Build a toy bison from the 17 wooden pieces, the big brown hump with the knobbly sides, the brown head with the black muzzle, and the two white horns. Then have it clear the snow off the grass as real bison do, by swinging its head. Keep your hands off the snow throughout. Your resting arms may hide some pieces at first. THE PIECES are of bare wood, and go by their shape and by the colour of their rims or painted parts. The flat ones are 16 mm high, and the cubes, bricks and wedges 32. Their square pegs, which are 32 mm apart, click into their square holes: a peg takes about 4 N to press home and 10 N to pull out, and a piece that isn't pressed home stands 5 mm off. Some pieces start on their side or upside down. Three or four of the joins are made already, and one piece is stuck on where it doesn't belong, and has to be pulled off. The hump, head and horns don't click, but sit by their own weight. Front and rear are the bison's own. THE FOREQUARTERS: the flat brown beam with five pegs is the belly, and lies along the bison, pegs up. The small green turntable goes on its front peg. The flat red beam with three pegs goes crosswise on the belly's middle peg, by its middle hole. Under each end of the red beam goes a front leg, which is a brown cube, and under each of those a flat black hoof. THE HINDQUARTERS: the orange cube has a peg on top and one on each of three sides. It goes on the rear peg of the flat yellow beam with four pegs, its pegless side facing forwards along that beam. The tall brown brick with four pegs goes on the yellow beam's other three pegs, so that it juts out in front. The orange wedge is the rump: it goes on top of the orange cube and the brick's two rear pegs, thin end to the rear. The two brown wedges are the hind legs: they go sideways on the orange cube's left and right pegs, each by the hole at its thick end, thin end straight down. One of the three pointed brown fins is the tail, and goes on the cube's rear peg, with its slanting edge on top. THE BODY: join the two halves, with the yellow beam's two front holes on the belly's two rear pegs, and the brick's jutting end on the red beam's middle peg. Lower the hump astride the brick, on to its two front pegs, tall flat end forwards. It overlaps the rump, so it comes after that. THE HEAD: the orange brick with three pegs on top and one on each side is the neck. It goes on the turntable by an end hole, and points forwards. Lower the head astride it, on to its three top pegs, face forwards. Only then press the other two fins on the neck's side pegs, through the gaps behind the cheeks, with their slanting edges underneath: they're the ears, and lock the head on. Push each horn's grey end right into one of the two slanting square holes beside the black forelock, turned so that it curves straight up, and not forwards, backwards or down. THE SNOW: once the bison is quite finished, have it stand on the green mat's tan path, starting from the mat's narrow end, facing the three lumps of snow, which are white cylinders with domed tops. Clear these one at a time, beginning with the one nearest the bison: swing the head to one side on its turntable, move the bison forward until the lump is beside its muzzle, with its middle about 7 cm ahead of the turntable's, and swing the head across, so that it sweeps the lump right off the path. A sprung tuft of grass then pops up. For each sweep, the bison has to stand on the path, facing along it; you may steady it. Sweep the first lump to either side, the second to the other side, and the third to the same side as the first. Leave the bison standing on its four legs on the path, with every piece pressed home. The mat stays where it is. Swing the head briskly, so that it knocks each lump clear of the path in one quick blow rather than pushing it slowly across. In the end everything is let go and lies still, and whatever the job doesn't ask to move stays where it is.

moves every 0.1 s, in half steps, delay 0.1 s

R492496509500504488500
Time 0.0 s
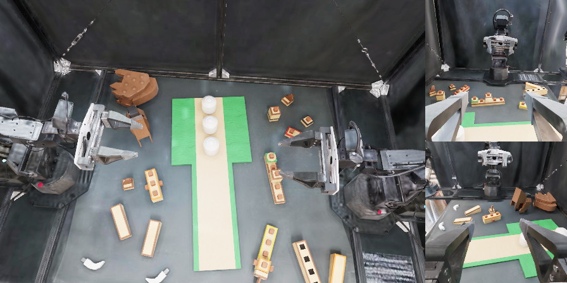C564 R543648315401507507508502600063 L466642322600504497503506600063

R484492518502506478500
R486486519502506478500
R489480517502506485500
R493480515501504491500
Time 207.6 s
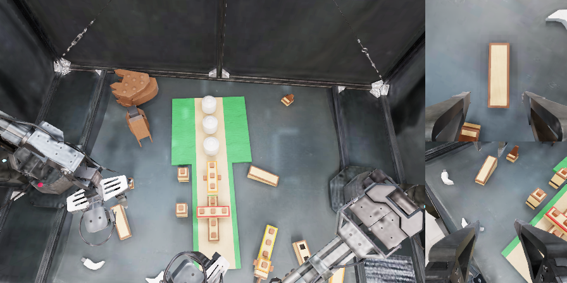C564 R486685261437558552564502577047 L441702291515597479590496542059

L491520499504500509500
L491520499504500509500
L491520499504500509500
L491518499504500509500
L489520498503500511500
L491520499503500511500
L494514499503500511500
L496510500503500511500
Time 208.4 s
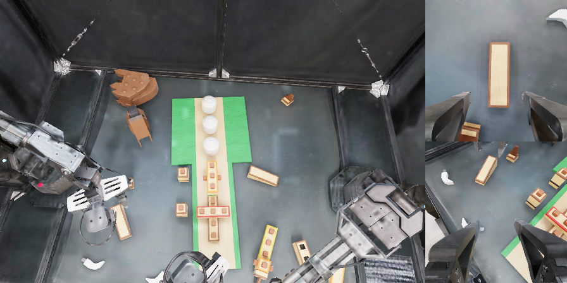C564 R486685261437558552564502577047 L441702291514597479590496543059

L498508499502500508500
L499510497503500507500
L501510498503500507500
L499512497503500507500
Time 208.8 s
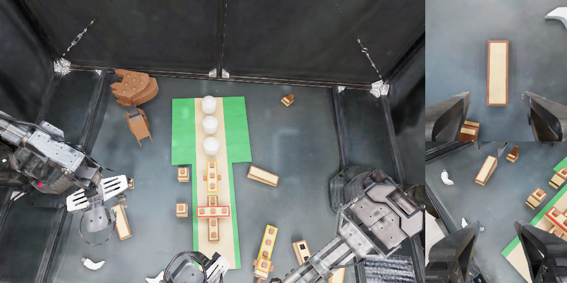C564 R486685261437558552564502577047 L440702292513597480590497542059

L499510497500500507500
L500510496500500507500
L500510496501500506500
L499512497503500507500
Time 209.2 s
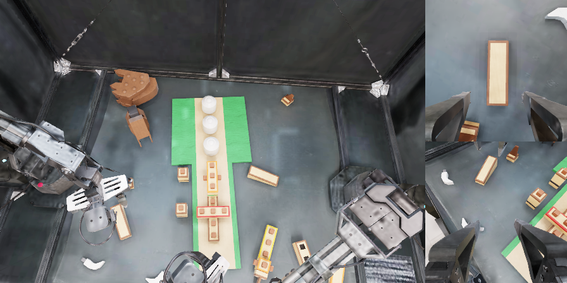C564 R486685261437558552564502577047 L440702292513597479590497543059

L499512497503502507500
L500510496501500506500
L498512496502500508500
L499510494501502506500
L498512496501502506500
L498512496500500507500
L498512496502500508500
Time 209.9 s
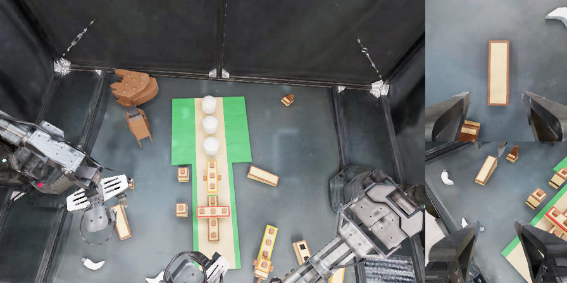C564 R486685261437558552564502577047 L440702292513597480590497543059

L499512497503500507500
L499512497503500507500
L498512496503500507500
L498512496500500507500
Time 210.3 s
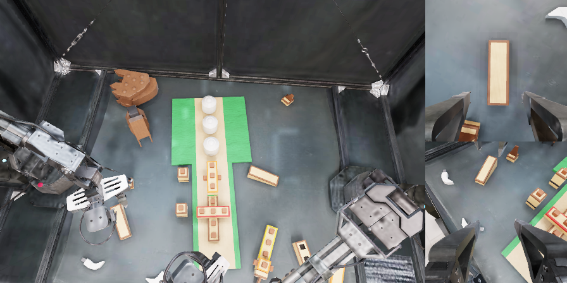C564 R486685261437558552564502577047 L440702292513597480590497543059

L499512494500502507500
L498512496500500507500
L499512497503500507500
L499512497503500507500
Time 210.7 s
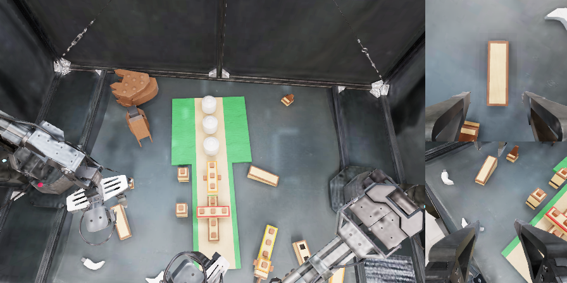C564 R486685261437558552564502577047 L440702291513597479590497543059

L499512497503500507500
L499512497500500507500
L498512496500500507500
L498512496502500508500
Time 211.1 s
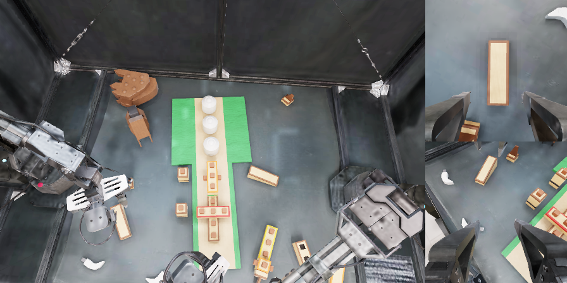C564 R486685261437558552564502577047 L440702292513597479590497543059

L499512497503500507500
L499512497503500507500
L498512496501500506500
L499512494501500506500
